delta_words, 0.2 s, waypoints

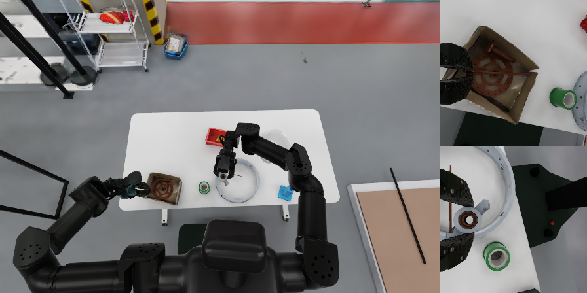R 33 1119 327, -10 91 -39, -97 0 23, 42. L -346 1141 262, 44 88 17, 36 -1 -93, 8. Camera 1227, 1 91 41, 100 -2 0

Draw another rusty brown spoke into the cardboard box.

R right 0 close 42 L left 2 down 10 tipaway 0 close 8
